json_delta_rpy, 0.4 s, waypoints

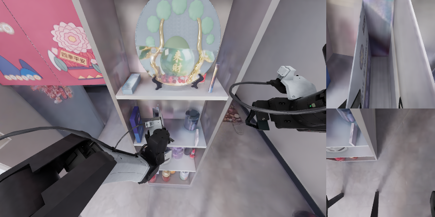R 275 -265 386, 49 0 -87, -1 -100 -1, 98. L 411 60 174, 96 6 -28, 11 -98 16, 37. Camera 53 5 630, 74 6 -67, 6 -100 -3

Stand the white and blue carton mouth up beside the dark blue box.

{"right": {"position": {"x": 0.1, "y": 0.0, "z": 0.1}}, "left": {"position": {"x": -14.5, "y": 72.1, "z": -66.2}, "rotation": {"roll": 7.0, "pitch": 12.6, "yaw": -7.7}, "grip": 0.36}}
